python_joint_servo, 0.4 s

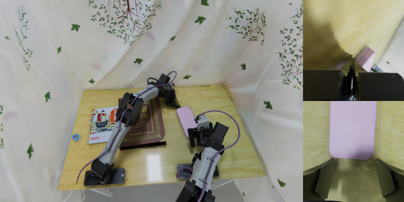R joints -35 34 12 -33 -33 -38, 172 -263 35, 71 16 -69, 23 -97 1, 80. L joints -35 152 123 -32 41 -42, 387 -199 11, -8 -75 -66, -3 -66 75, 0. Camera -169 -17 908, 56 -1 -83, -6 -100 -3
right.servo_j([-0.617, 0.595, 0.205, -0.572, -0.571, -0.671])
right.gripper.move(0.080)
left.servo_j([-0.610, 2.657, 2.149, -0.563, 0.720, -0.737])
left.gripper.move(0.000)

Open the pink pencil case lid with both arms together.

right.servo_j([-0.619, 0.610, 0.177, -0.554, -0.550, -0.662])
left.servo_j([-0.610, 2.645, 2.124, -0.545, 0.726, -0.741])
